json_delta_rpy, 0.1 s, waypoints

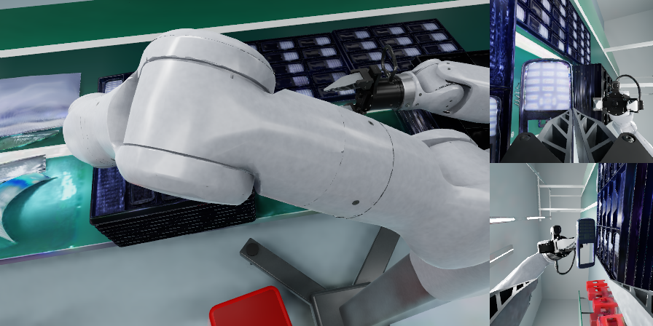R 320 194 274, -2 100 0, 0 0 -100, 65. L 314 396 269, 36 -82 -44, 1 -47 88, 1. Camera -125 440 762, 55 -9 -83, -17 -99 -1

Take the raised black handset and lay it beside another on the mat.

{"right": {"position": {"x": -0.3, "y": 0.5, "z": 0.2}, "rotation": {"roll": 0.2, "pitch": 0.4, "yaw": 0.1}, "grip": 0.80}, "left": {"position": {"x": 10.1, "y": -77.1, "z": 16.4}, "rotation": {"roll": -20.3, "pitch": -0.8, "yaw": 6.7}, "grip": 0.00}}
